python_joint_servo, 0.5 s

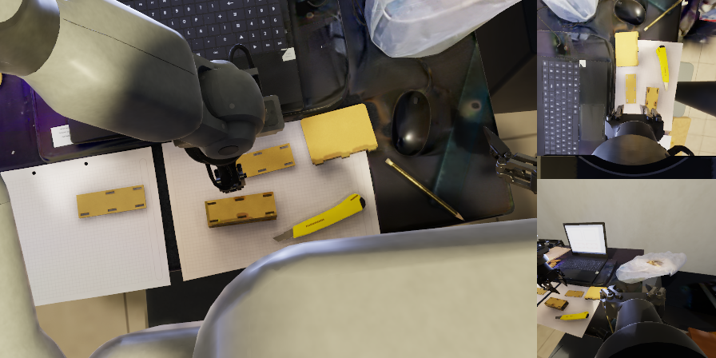R joints 44 -62 -107 138 42 -20 -18, 294 -328 191, 78 24 -59, 27 -96 -3, 89. L joints 135 86 -62 -109 -105 34 -10, 299 52 47, -1 0 -100, -99 -14 1, 50. Camera 103 13 1071, 16 -2 -99, -11 -99 0
right.servo_j([0.768, -1.076, -1.865, 2.402, 0.726, -0.354, -0.314])
right.gripper.move(0.089)
left.servo_j([2.364, 1.497, -1.084, -1.906, -1.838, 0.586, -0.181])
left.gripper.move(0.050)

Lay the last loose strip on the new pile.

left.servo_j([2.438, 1.537, -1.121, -1.827, -1.863, 0.617, -0.213])
left.gripper.move(0.051)
